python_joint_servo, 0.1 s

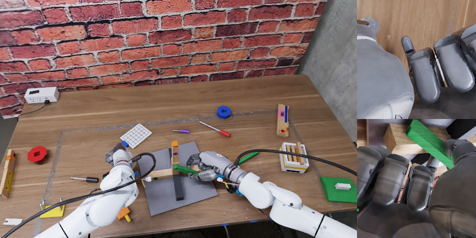R joints -55 -50 -38 -112 -13 -6 -3, 473 -37 51, 5 66 -75, -100 10 1, 9, tips -51 -156 226, -50 -172 227, -26 -147 132, -5 -150 127, 11 -158 120. L joints 34 55 56 -121 90 10 -58, 514 240 58, 17 76 -63, 98 -21 1, 36, tips -75 145 217, -74 191 218, -34 149 119, -14 153 120, 4 157 115. Camera 41 66 873, 64 -10 -76, -15 -99 0
right.servo_j([-0.963, -0.878, -0.665, -1.957, -0.224, -0.105, -0.060])
right.gripper.move(0.009)
right.move_thumb(-0.051, -0.156, 0.226)
right.move_index(-0.050, -0.172, 0.227)
right.move_middle(-0.026, -0.147, 0.132)
right.move_ring(-0.005, -0.150, 0.127)
right.move_little(0.011, -0.158, 0.120)
left.servo_j([0.588, 0.965, 0.971, -2.116, 1.564, 0.178, -1.019])
left.gripper.move(0.036)
left.move_thumb(-0.075, 0.145, 0.217)
left.move_index(-0.074, 0.191, 0.218)
left.move_middle(-0.034, 0.149, 0.119)
left.move_ring(-0.014, 0.153, 0.120)
left.move_little(0.004, 0.157, 0.115)

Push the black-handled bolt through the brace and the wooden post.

right.gripper.move(0.000)
left.servo_j([0.615, 0.990, 1.003, -2.097, 1.633, 0.172, -1.007])
left.gripper.move(0.035)
left.move_middle(-0.034, 0.149, 0.120)
